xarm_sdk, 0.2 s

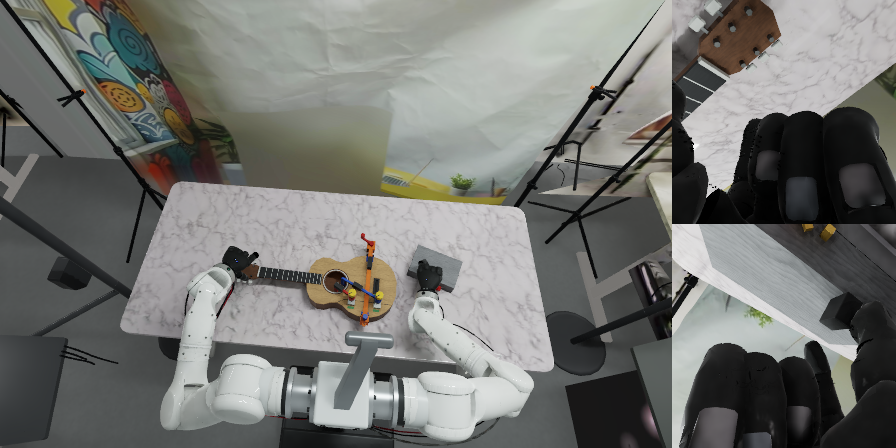R 498 -299 84, 53 16 -83, -83 32 -46, 32, tips 15 -131 210, 29 -160 196, 12 -122 113, 25 -126 115, 25 -115 98. L 426 377 175, -1 -11 -99, 100 -6 0, 56, tips -30 132 197, -20 198 201, -9 130 109, -4 126 98, 9 126 85. Camera -80 13 1416, 50 3 -87, 7 -100 0
right.set_servo_cartesian([498.0, -299.2, 84.0, -151.0, 17.4, -101.5])
right.set_gripper_position(303)
right.move_thumb(14.6, -131.2, 210.5)
right.move_index(28.7, -160.2, 196.3)
right.move_middle(12.4, -121.8, 112.7)
right.move_ring(25.3, -125.8, 114.8)
right.move_little(25.1, -115.0, 98.0)
left.set_servo_cartesian([426.5, 376.9, 174.5, 180.0, 6.0, 86.5])
left.set_gripper_position(516)
left.move_thumb(-30.4, 132.0, 196.7)
left.move_index(-19.7, 197.8, 200.8)
left.move_middle(-8.6, 130.1, 108.9)
left.move_ring(-4.0, 126.4, 97.5)
left.move_little(8.6, 125.7, 85.1)

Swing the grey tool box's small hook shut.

right.set_servo_cartesian([495.8, -298.2, 102.8, -150.2, 16.3, -98.7])
right.set_gripper_position(335)
right.move_thumb(15.0, -131.4, 210.3)
right.move_index(28.7, -160.1, 196.2)
left.set_servo_cartesian([426.6, 376.9, 174.7, 179.9, 6.1, 86.6])
left.set_gripper_position(536)
left.move_thumb(-30.3, 132.1, 196.7)
left.move_index(-19.0, 196.9, 200.7)
left.move_ring(-3.9, 126.4, 97.6)
